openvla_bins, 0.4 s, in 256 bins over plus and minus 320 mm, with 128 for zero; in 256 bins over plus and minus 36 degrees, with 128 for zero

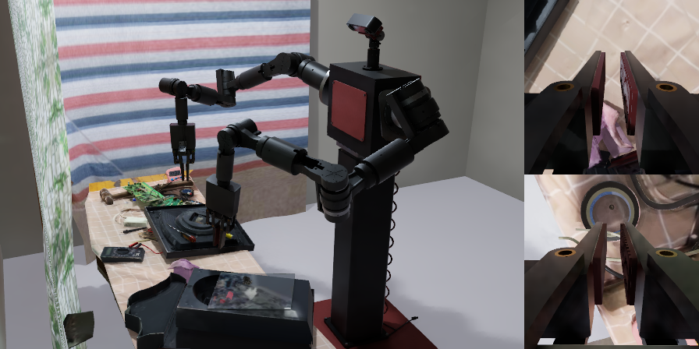R -307 9 2283, 1 94 34, -100 1 0, 10. L -130 202 1713, -10 82 56, 86 36 -37, 12. Camera 867, 0 -94 -34

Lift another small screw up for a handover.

128 128 128 128 128 128 37 151 158 108 74 193 167 43
